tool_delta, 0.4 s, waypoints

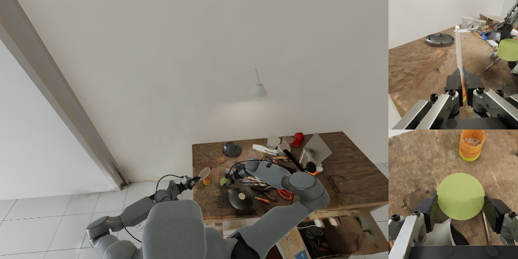R 175 1127 574, -45 88 14, 29 0 96, 56. L 0 1112 604, 77 27 58, 63 -12 -77, 4. Camera 1250, -2 72 70, 100 3 0

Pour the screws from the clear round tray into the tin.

R500500500500500500485 L464518460497519571496
